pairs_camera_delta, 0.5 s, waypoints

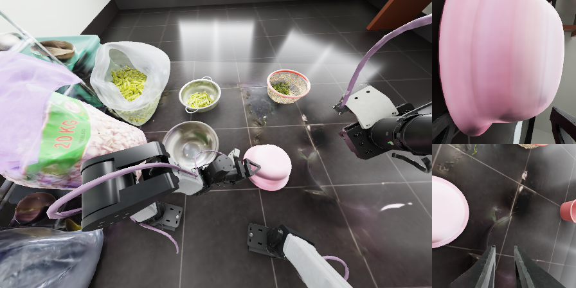R 336 -29 315, 26 -11 96, 82 -50 -28, 18. L 148 114 529, 91 -1 42, 36 -49 -80, 86. Camera 604, -3 -45 -89

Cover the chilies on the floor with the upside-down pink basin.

R: position x=+0 y=+0 z=+0 rotation rx=+0.0 ry=+0.2 rz=-0.5 grip=+1 | L: position x=-12 y=+10 z=+18 rotation rx=-2.3 ry=-10.6 rz=+4.8 grip=+1
